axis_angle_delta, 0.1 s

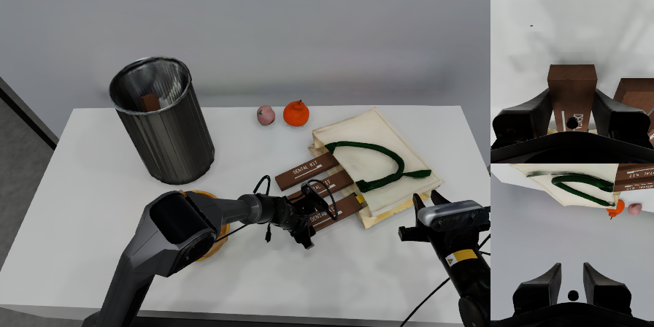R 286 -280 269, 95 8 -30, -12 98 -15, 26. L 319 -71 30, 19 -42 -89, 90 44 -1, 44. Camera -9 7 851, 54 10 -84, 7 -99 -8

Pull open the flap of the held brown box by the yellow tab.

right position: 1.6 6.4 -0.2; rotation: -0.70 -0.18 0.69 24.7; gripper: 2.7
left position: -1.3 4.2 4.6; rotation: -1.00 0.08 -0.04 1.6; gripper: 4.2
